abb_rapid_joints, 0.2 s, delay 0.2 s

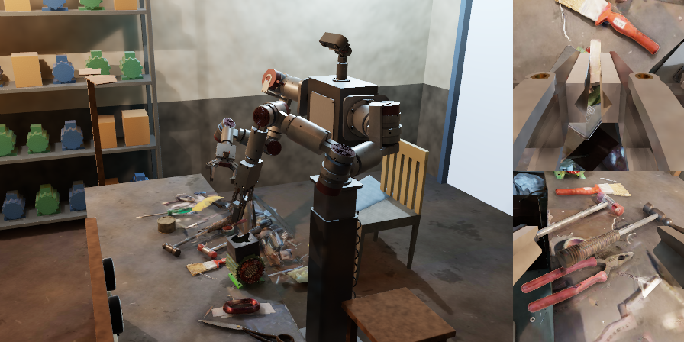R joints 116 -95 -66 -92 49 90 -74, 422 -75 166, 33 83 -45, 94 -29 17, 79. L joints 2 45 -24 -84 -86 93 -4, 500 355 216, 18 -18 -97, -76 -64 -2, 7. Camera 943 1736 899, -32 -88 -34, -94 35 0
T_ROB_R: MoveAbsJ [115.7,-95.1,-65.5,-92.0,49.3,90.0,-74.2], vmax, fine, tool0;
T_ROB_R: g_MoveTo 79.3;
T_ROB_L: MoveAbsJ [2.2,44.9,-23.5,-83.9,-86.4,93.3,-4.3], vmax, fine, tool0;
T_ROB_L: g_MoveTo 7.2;

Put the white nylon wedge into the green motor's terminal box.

T_ROB_R: g_MoveTo 80.0;
T_ROB_L: MoveAbsJ [0.5,41.1,-21.5,-84.8,-88.5,94.2,-7.5], vmax, fine, tool0;
T_ROB_L: g_MoveTo 0.9;
